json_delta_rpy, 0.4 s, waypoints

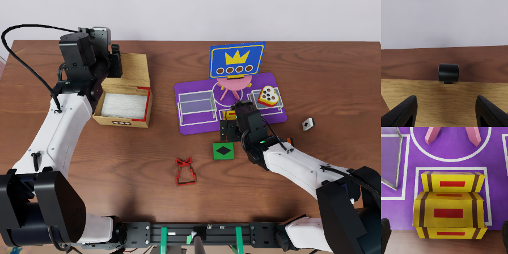R 357 -129 62, 63 8 -77, 12 -99 -1, 93. L 503 269 238, 84 -4 -54, -5 -100 -1, 49. Camera 67 36 793, 35 -1 -94, 0 -100 1

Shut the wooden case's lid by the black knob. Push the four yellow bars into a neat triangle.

{"right": {"position": {"x": -0.1, "y": 0.1, "z": 0.0}, "rotation": {"roll": 0.0, "pitch": 0.1, "yaw": 0.1}, "grip": 0.99}, "left": {"position": {"x": 5.4, "y": -0.9, "z": 5.9}, "rotation": {"roll": 0.0, "pitch": -1.6, "yaw": -1.5}, "grip": 0.51}}
